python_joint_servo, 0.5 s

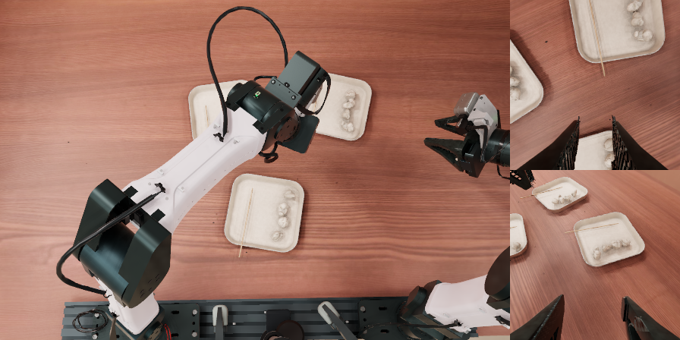R joints -32 94 64 -59 -57 -87, 316 -288 170, 47 69 -55, 82 -57 -2, 44. L joints -41 108 89 -49 -1 -13, 340 -33 147, 29 -24 -93, -46 -88 9, 28. Camera 19 28 894, 31 1 -95, -2 -100 -2
right.servo_j([-0.560, 1.644, 1.123, -1.024, -0.993, -1.523])
right.gripper.move(0.044)
left.servo_j([-0.711, 1.881, 1.546, -0.855, -0.014, -0.232])
left.gripper.move(0.028)

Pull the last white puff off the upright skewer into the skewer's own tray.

finish()
